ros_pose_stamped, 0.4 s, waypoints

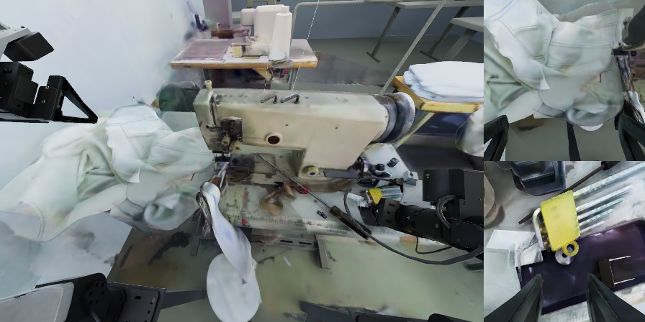R 254 -356 32, 49 -15 -86, -27 -96 2, 42. L 271 354 322, 49 -1 -87, 0 -100 1, 98. Camera 61 5 476, 62 9 -78, 9 -100 -5
right_pose: {position: {x: 0.2538, y: -0.3557, z: 0.0321}, orientation: {x: 0.955, y: -0.130, z: 0.264, w: 0.044}}
right_gripper: {position: 0.0419}
left_pose: {position: {x: 0.2709, y: 0.3542, z: 0.3224}, orientation: {x: 0.967, y: -0.001, z: 0.256, w: 0.004}}
left_gripper: {position: 0.0982}

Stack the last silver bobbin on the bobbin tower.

right_pose: {position: {x: 0.2637, y: -0.3600, z: 0.0288}, orientation: {x: 0.950, y: -0.124, z: 0.285, w: 0.037}}
right_gripper: {position: 0.0433}
left_pose: {position: {x: 0.2709, y: 0.3541, z: 0.3225}, orientation: {x: 0.967, y: -0.001, z: 0.256, w: 0.004}}
